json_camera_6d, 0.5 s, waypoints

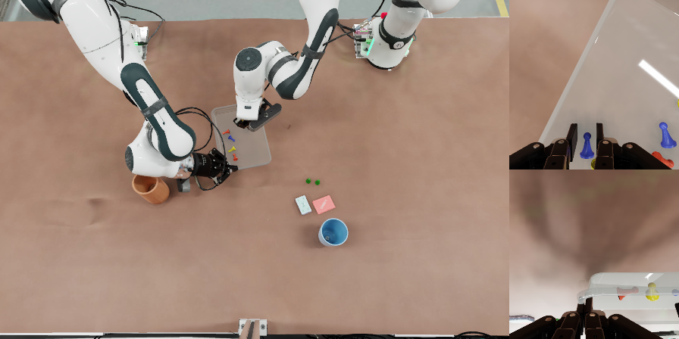R -71 -4 1077, 74 8 67, -21 -92 34, 4. L -13 -166 1152, 1 35 94, -78 59 -22, 24. Camera 1037, -2 -35 -94
{"right": {"position": [-0.071, -0.004, 1.077], "rotation": [-0.637, 0.394, 0.662, -0.211, -0.916, 0.341], "gripper": 0.004}, "left": {"position": [-0.013, -0.166, 1.152], "rotation": [0.630, 0.724, -0.281, -0.777, 0.591, -0.217], "gripper": 0.024}}

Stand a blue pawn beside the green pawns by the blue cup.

{"right": {"position": [-0.071, -0.004, 1.077], "rotation": [-0.641, 0.391, 0.661, -0.206, -0.917, 0.343], "gripper": 0.000}, "left": {"position": [-0.014, -0.165, 1.153], "rotation": [0.625, 0.728, -0.282, -0.780, 0.589, -0.211], "gripper": 0.000}}
